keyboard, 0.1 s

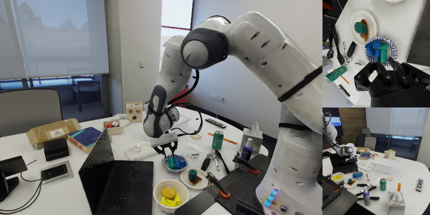R 70 579 807, 33 94 5, -94 33 -4, 39. Camera 656, 1 35 94, 100 -4 0

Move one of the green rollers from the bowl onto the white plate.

> d1 f5 k1
